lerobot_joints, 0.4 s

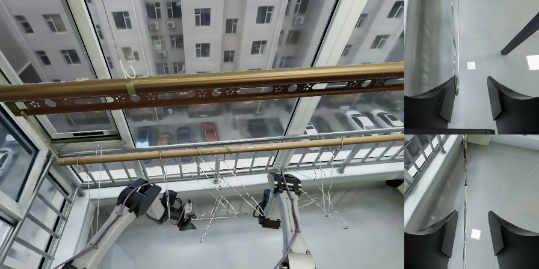R joints -10 180 71 80 61 23, 361 -516 -232, 27 -93 -24, -96 -29 5, 53. L joints -29 180 91 40 53 38, 334 -21 -278, -5 -89 -45, -100 3 7, 53. Camera -112 -49 810, 70 -3 -71, -4 -100 -1
{"right_j1.pos": -9.8, "right_j2.pos": 179.8, "right_j3.pos": 70.5, "right_j4.pos": 80.4, "right_j5.pos": 61.1, "right_j6.pos": 22.8, "right_grip.pos": 61, "left_j1.pos": -29.2, "left_j2.pos": 179.9, "left_j3.pos": 91.0, "left_j4.pos": 39.6, "left_j5.pos": 53.3, "left_j6.pos": 38.5, "left_grip.pos": 61}

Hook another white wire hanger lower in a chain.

{"right_j1.pos": -6.8, "right_j2.pos": 159.7, "right_j3.pos": 47.7, "right_j4.pos": 80.2, "right_j5.pos": 48.0, "right_j6.pos": 24.0, "right_grip.pos": 61, "left_j1.pos": -25.2, "left_j2.pos": 160.7, "left_j3.pos": 65.2, "left_j4.pos": 52.0, "left_j5.pos": 41.8, "left_j6.pos": 32.6, "left_grip.pos": 62}
